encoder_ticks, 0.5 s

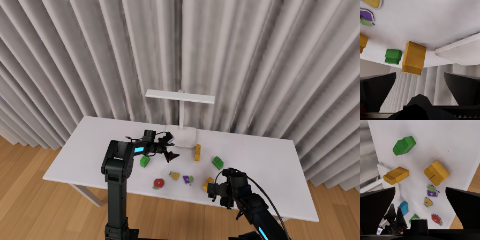R joints 17 53 26 -25 0 -75, 247 -172 169, 60 20 -78, -80 3 -61, 80. L joints -7 124 69 -1 49 37, 443 71 110, 28 -80 -53, 89 42 -17, 80. Camera -80 12 983, 65 4 -76, 7 -100 1
2240,2648,2348,1767,2053,1200,80,1971,3453,2832,2040,2608,2470,80

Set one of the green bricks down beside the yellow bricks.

2240,2648,2348,1767,2053,1200,80,2103,3267,2598,2105,2340,2342,80
